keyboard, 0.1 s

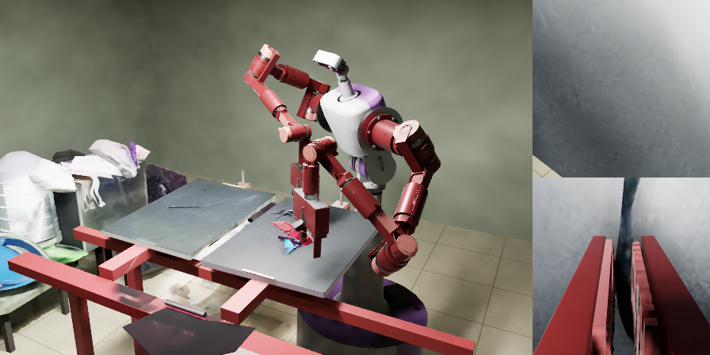R 139 771 1768, 0 100 0, -34 0 94, 5. L 132 732 1401, 2 100 1, -34 -1 94, 92. Camera 810, 0 34 94, 100 0 0

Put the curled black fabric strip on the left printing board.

R> x5
